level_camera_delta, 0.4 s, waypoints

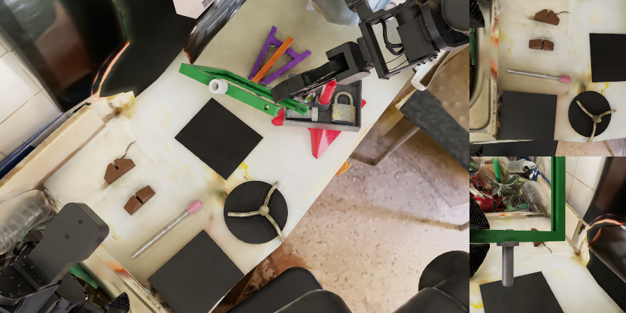R 83 798 380, -82 54 -17, 46 81 36, 14. L -197 703 61, 19 94 28, 74 5 -67, 105. Camera 1040, 0 95 31, 100 0 0

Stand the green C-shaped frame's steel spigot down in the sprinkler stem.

R524481517492500506486 L500500500500500500500
